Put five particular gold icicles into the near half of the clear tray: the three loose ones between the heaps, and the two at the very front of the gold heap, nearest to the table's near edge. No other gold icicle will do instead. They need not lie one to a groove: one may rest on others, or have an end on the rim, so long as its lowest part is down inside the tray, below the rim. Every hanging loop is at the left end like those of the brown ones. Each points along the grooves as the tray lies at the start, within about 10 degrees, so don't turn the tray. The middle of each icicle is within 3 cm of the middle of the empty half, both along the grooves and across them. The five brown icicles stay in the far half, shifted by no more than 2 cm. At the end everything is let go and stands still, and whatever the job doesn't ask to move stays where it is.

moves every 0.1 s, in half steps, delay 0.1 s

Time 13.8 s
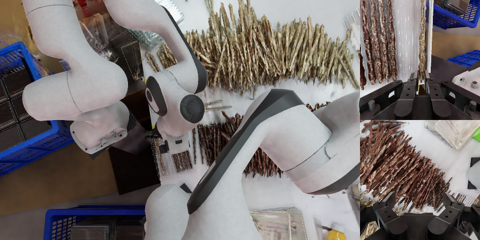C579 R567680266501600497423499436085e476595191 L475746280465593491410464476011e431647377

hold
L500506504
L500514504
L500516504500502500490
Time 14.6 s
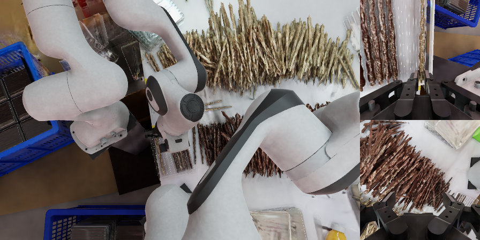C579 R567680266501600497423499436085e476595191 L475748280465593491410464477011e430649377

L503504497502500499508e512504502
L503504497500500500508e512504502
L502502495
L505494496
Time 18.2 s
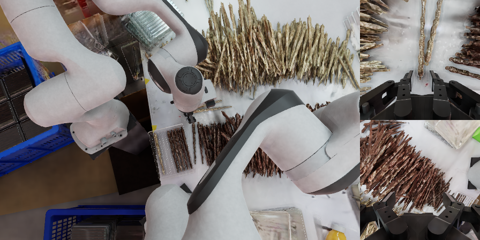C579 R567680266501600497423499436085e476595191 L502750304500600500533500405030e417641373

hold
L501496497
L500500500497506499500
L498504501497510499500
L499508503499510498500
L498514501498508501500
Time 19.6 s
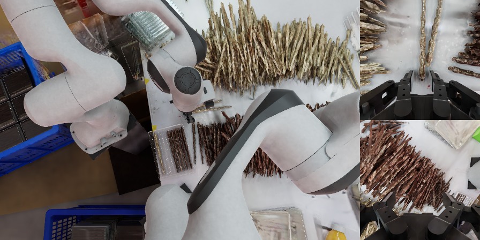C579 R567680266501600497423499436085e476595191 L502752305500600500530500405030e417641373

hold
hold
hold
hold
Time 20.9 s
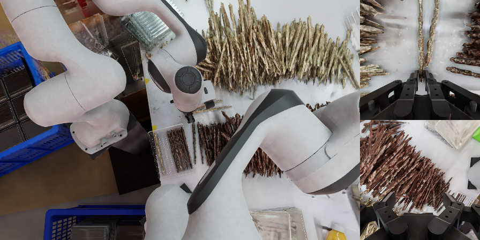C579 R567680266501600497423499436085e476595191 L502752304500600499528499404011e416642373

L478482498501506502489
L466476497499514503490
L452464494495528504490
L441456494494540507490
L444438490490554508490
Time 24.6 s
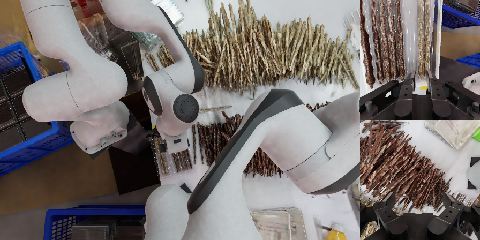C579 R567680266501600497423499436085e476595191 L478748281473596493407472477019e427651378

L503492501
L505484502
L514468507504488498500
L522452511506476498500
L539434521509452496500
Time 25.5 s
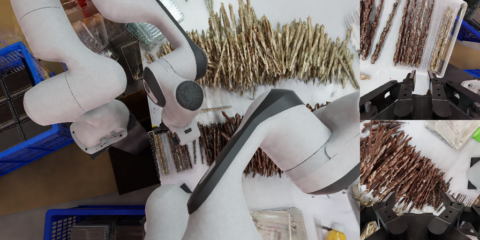C579 R567680266501600497423499436085e476595191 L487738286481598492417480448026e419649376

L591470553513410495500
L593490553513410495500
L597504551514410492500
L600526548515410489500
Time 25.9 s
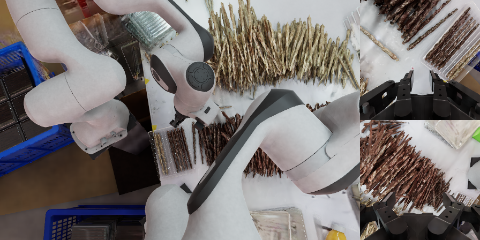C579 R567680266501600497423499436085e476595191 L499735296488599492447487416029e416649376

L596546545515410489500
L581560534514418492500
L568564524514426492500
L550556512512440493500
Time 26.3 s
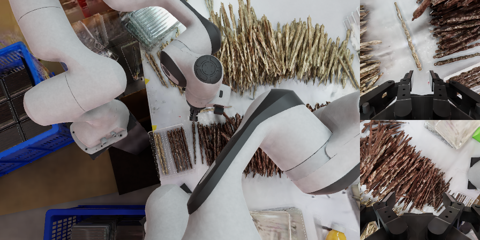C579 R567680266501600497423499436085e476595191 L510742304496600495486494401029e420649376

L538546504510452494500
L530530499507466495500
L525520498504476494500
L523508499502484495500
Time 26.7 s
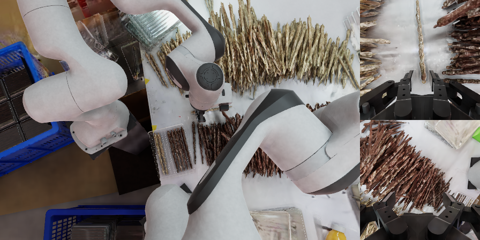C579 R567680266501600497423499436085e476595191 L513749305498600499508499400029e426649377

L523502497502490495500
L521500498502492495500
L520498496502494495500
L519498494500496496500
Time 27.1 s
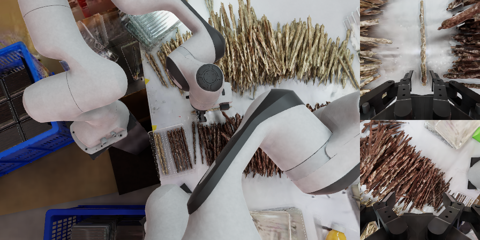C579 R567680266501600497423499436085e476595191 L514750305498600499512499401029e427648377

L519498494
L516498496
L511500500
L506500500
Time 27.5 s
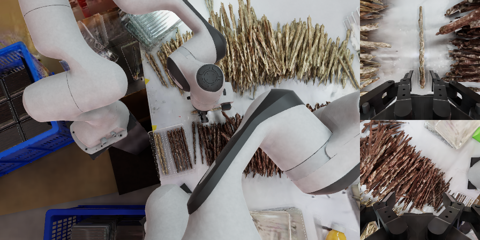C579 R567680266501600497423499436085e476595191 L516749305500600499513499401029e428647376

hold
hold
L496500500
L495500498
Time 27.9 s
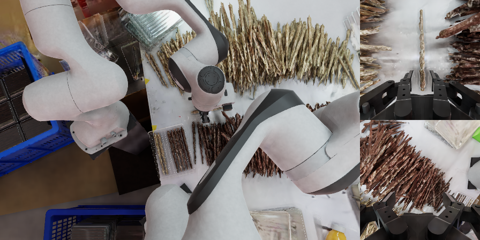C579 R567680266501600497423499436085e476595191 L517750305500600500513500401029e430645376

L497500497
L497498497
L497498497
L497498497
L497498497
L497498497
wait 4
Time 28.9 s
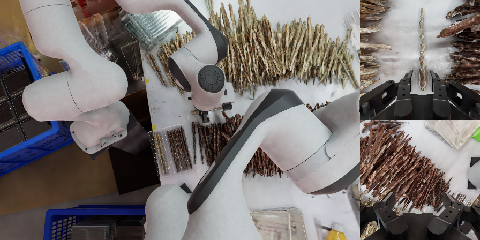C579 R567680266501600497423499436085e476595191 L516750305500600500514500401029e429645376

hold
hold
hold
hold
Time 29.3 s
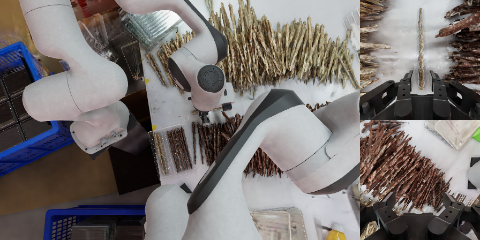C579 R567680266501600497423499436085e476595191 L516750304500600499514499401029e429646376

L501504502503498501500
L502506499
L502512499
L502516499
L504518498
L506518498
L510516498
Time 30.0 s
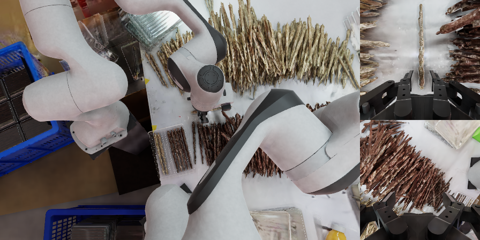C579 R567680266501600497423499436085e476595191 L515751304499600499514499401029e429646376

L513516499
L515516500
L516518502503496497500
L518518501503496497500
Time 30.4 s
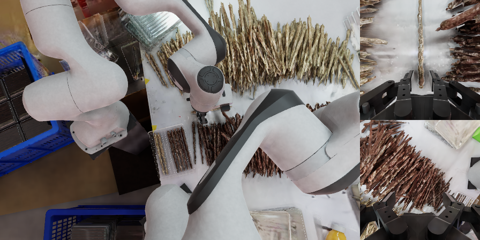C579 R567680266501600497423499436085e476595191 L514752304498600498514499401029e430646376

L518518501504496494500
L520518501504496494500
L520518501504496494500
L500500500500500500500
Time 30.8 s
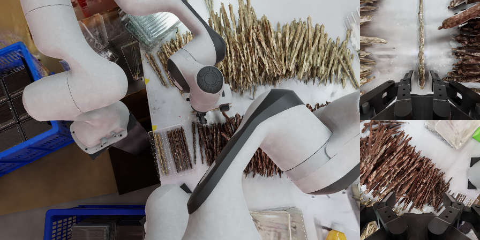C579 R567680266501600497423499436085e476595191 L514753304498600498514499401029e430647377

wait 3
L500498500
L500494500
L500496500500500500471
L500496500500500500471
L500496500500500500475
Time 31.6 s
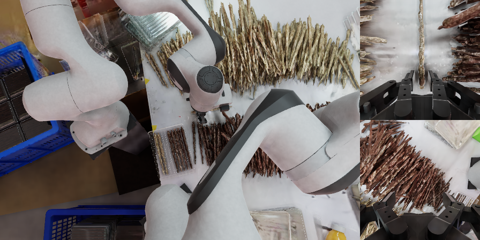C579 R567680266501600497423499436085e476595191 L514753304498600498514498401021e429647377

L501498497500500500484
L495492498500500500489
L490488497500500500489
L478484498500508500489
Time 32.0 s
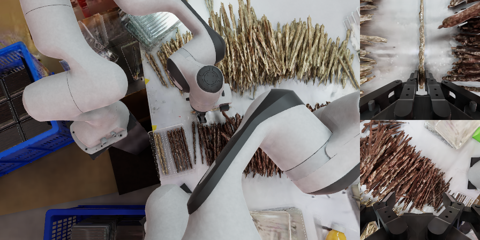C579 R567680266501600497423499436085e476595191 L513752304497600498514498401011e429647376

L467480498500516500490
L449476502498530501490
L436474502498540501490
L422460504497556503490
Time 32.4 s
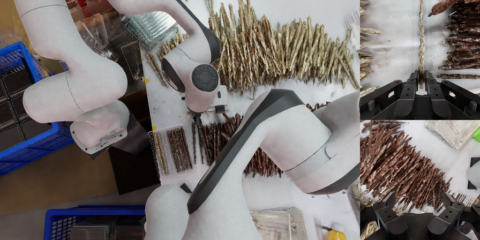C579 R567680266501600497423499436085e476595191 L509749302497600495505495400011e423646376

L412448506497566503490
L418432499498574505490
L427422491498576505490
L443432465498578505490
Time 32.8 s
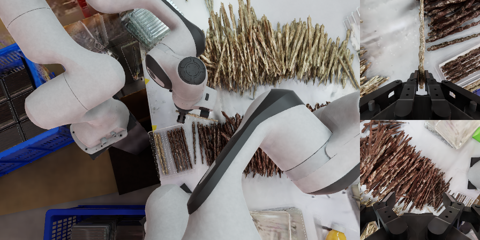C579 R567680266501600497423499436085e476595191 L498741301494599491472490404011e410644372

L458442439497580503490
L463476420495580504490
L464504411496582506490
L460536417496582506490
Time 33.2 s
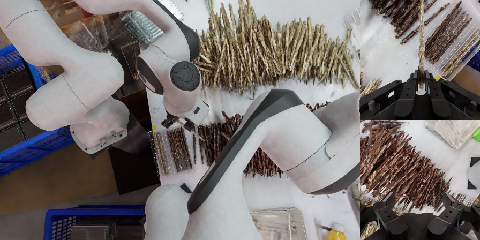C579 R567680266501600497423499436085e476595191 L491734292490599491438486423011e407643371

L454556426497582508490e631528535
L460570449498574505490e616528526
L467576468498566505490
L481566486499552503490
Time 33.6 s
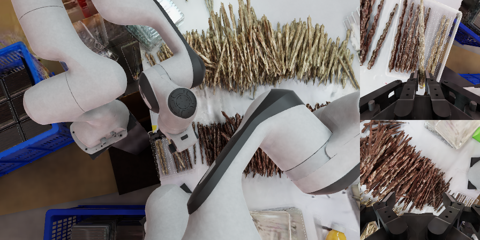C579 R567680266501600497423499436085e476595191 L484740279483598492413481454011e423646376

L492558497500540500490
L505542507501526497490
L513534510501518497490
L515524511503510497490
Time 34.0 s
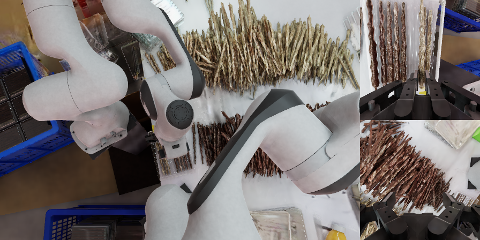C579 R567680266501600497423499436085e476595191 L479746277479598493406478473011e430649377

L517518510503506497490
L517516510505504496490
L516514508505502496490
L516514508505502496490
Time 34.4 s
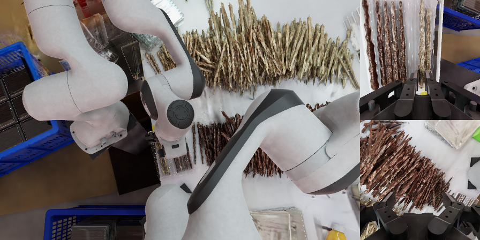C579 R567680266501600497423499436085e476595191 L479747277479597493406478476011e431649377

L516514508505502496490
L514514507
L509510507
L504506505
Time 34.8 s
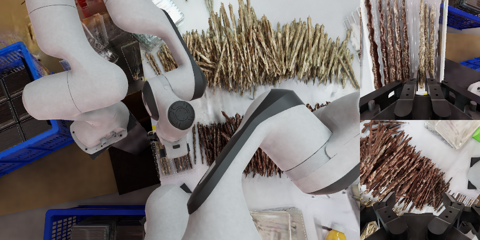C579 R567680266501600497423499436085e476595191 L481749278480598494405479477011e432649377

hold
hold
hold
L497498497
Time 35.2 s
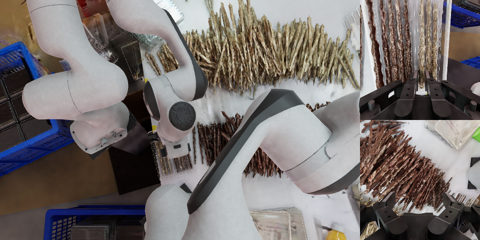C579 R567680266501600497423499436085e476595191 L482749279480598496405480477011e434648377

L497498497
L497498497
L497498497
L497498497
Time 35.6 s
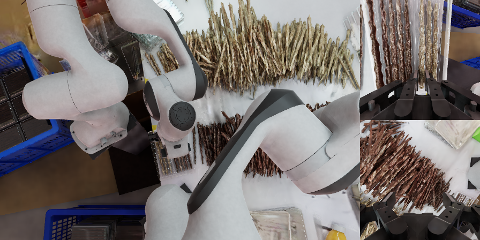C579 R567680266501600497423499436085e476595191 L482749279480598496405480477011e434648377

L497498497
hold
hold
hold
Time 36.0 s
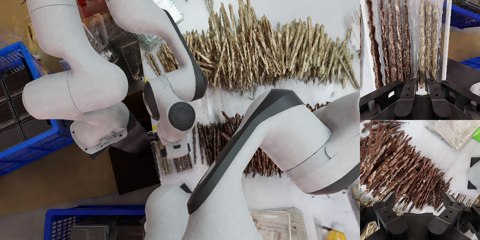C579 R567680266501600497423499436085e476595191 L481749278480598496405480476011e434648377

hold
hold
hold
L503498501500500500514
L502500499500500500508
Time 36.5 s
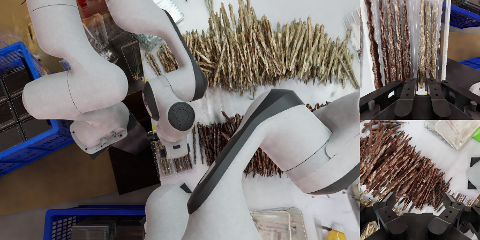C579 R567680266501600497423499436085e476595191 L481749278480598496405480476011e434648377

L502500499500500500508
hold
L503492503
L506484504
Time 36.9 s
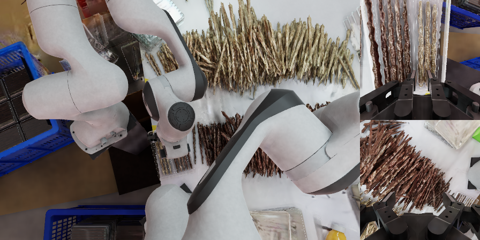C579 R567680266501600497423499436085e476595191 L481749278480598495405480476019e433648377

L513464521499498498500
L518448538501496497500
L521432584503494497500
L523426625503492497500
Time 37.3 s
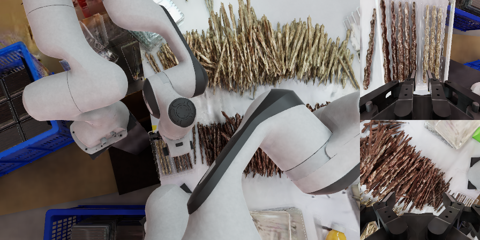C579 R567680266501600497423499436085e476595191 L485745280484599495405483474019e427647376

L514436656503490497520
L501446672501490497520
L482462674500490496517e281542408
L469472668500492496508e303546395
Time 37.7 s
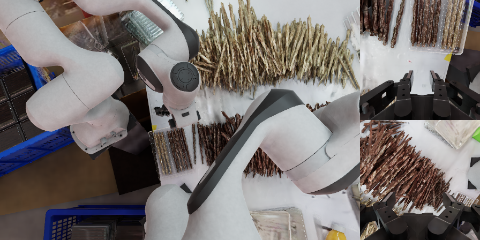C579 R567680266501600497423499436085e476595191 L490737304489599498407489466035e400647369

L456488661500492494500
L449500659501494493500
L434518655501494493500
L421536649501494493500
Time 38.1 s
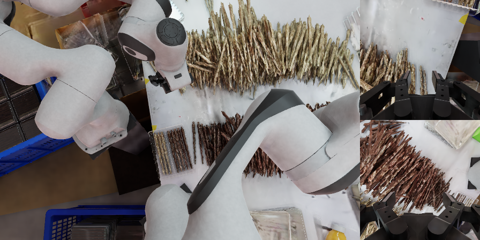C579 R567680266501600497423499436085e476595191 L485735330494600499409494458039e373651351

L419552624500494494500e414518369
L424562598497496493500e439510387
L448562562497498493500
L462562539
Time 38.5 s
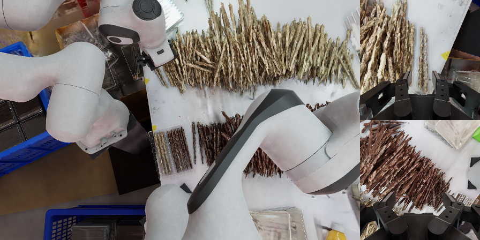C579 R567680266501600497423499436085e476595191 L473741349498600500413499452039e359655331

L480550519499504498500
L489538511
L494524507499506503500
L494516507499506503500
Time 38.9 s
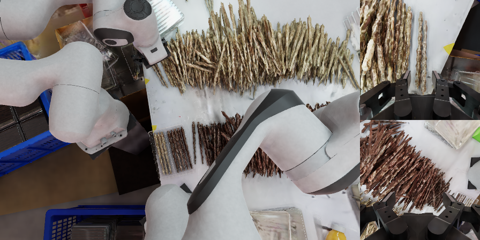C579 R567680266501600497423499436085e476595191 L470748352501600500414501450039e356657325

L496512506499506503500
L497512508499506503500
L496512506499506503500
L496510506499506503500
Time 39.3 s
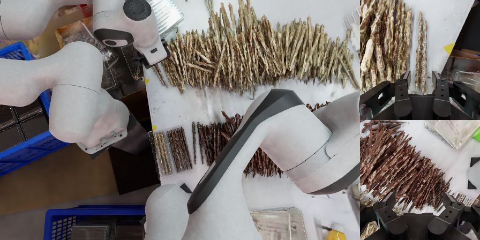C579 R567680266501600497423499436085e476595191 L470748352501600500414501450039e356657325

L496510506499506503500
L496506506499506503500
L497504503
hold
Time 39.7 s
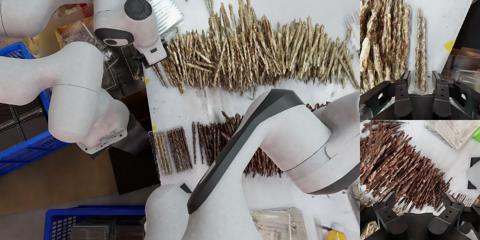C579 R567680266501600497423499436085e476595191 L470749353500600500412500452039e357655326

hold
L500498496
L502498495
L502498495
L502498495
L500498496
L501498497
L501498497
L501498497
L501498497
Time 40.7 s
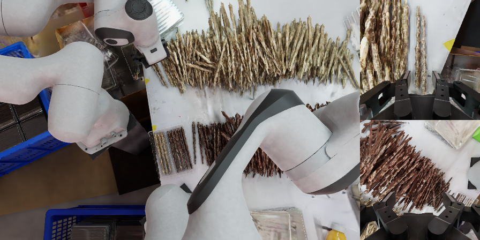C579 R567680266501600497423499436085e476595191 L469750353500600500412500453039e357654327

hold
hold
hold
hold
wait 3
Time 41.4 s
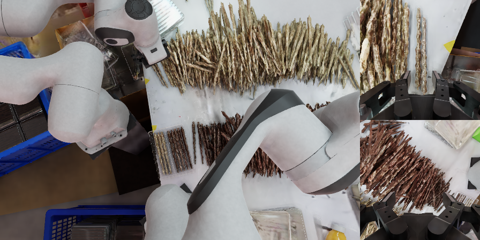C579 R567680266501600497423499436085e476595191 L470750353500600499412500452039e357655327

L499502498
L500506496
L500512496
L500516496
L501516497
L503516503
L503512507
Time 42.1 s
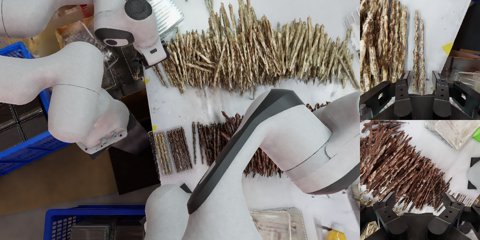C579 R567680266501600497423499436085e476595191 L469751351500600497412499452039e357655327

L506510508506502500500e507490512
L506508510506502500500e507490512
L505506511506502500500
L502508510507502501500
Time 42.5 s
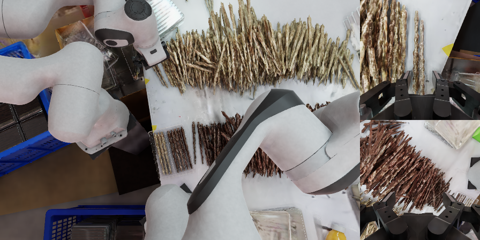C579 R567680266501600497423499436085e476595191 L470751351501600497412499452039e357656327

L502508510507502501500
L501508508
L500506504
L499504503
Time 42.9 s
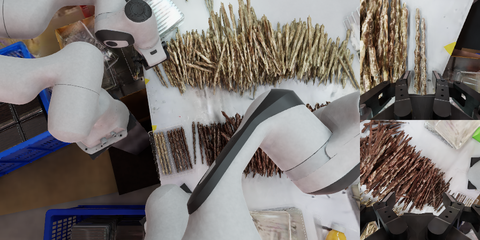C579 R567680266501600497423499436085e476595191 L470752352501600499412500453039e357655327

hold
hold
hold
hold
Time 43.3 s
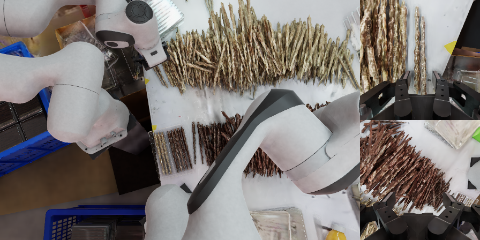C579 R567680266501600497423499436085e476595191 L470752352500600500412500453039e358654328

hold
hold
L502498499500500500461
L502496499500500500461
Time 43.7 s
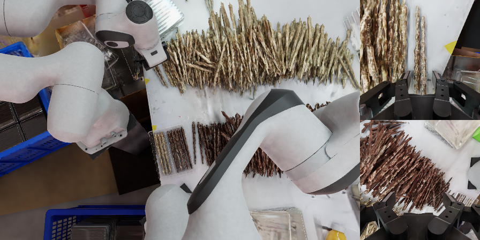C579 R567680266501600497423499436085e476595191 L470752352500600500412500453037e358654328

L502496499500500500465
L502496499500500500474
L502488499500500500481
L504480498500500500481
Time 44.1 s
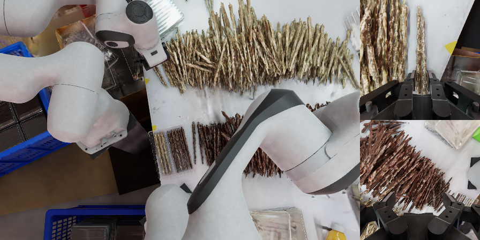C579 R567680266501600497423499436085e476595191 L470752352500600500412500452019e358654329

L512462487498502501481
L521446472497504503490
L539432441494506507490
L549428415494508511490
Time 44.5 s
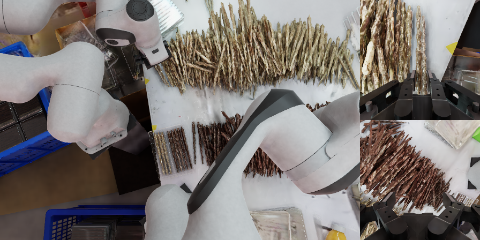C579 R567680266501600497423499436085e476595191 L472748352501600500412501453019e359652330

L561430374495512513490e561488607
L566434345494514518490e594488639
L556446321495516519490
L544458311496516521490
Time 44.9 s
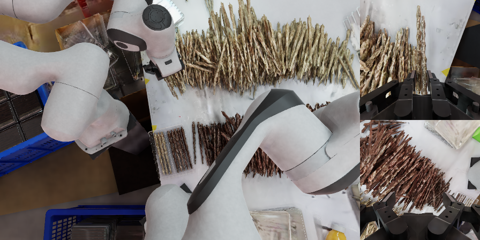C579 R567680266501600497423499436085e476595191 L483738335497600497410496458019e368650344

L523474307496516521490
L504486308496516521490
L482504313496516523490
L466518317498516522490
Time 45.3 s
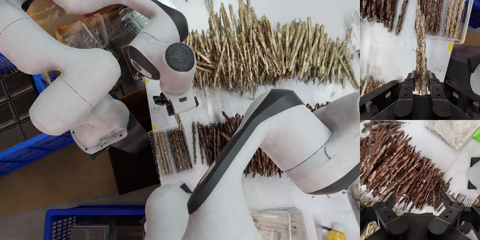C579 R567680266501600497423499436085e476595191 L489734304490599494407489466019e394648366

L456536341498512520490e719484555
L452548362497510519490e708490532
L458554407498508516490
L470556443498506512490
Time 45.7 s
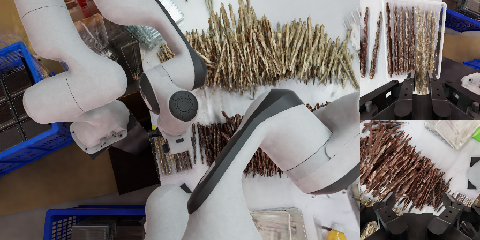C579 R567680266501600497423499436085e476595191 L483738278481598494406480474019e425646376

L484546476500502506490
L491536495
L497522503
L499512507
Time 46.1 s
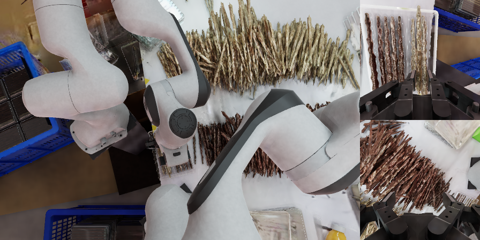C579 R567680266501600497423499436085e476595191 L480744272478597494406477476019e439646376

L498508505
L500506504
L497504503
L497504503
L497504503
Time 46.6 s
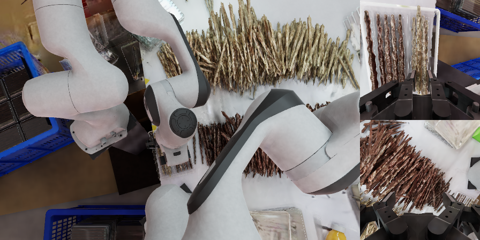C579 R567680266501600497423499436085e476595191 L480745272478597494406477475019e440646376

L499502503
hold
hold
hold
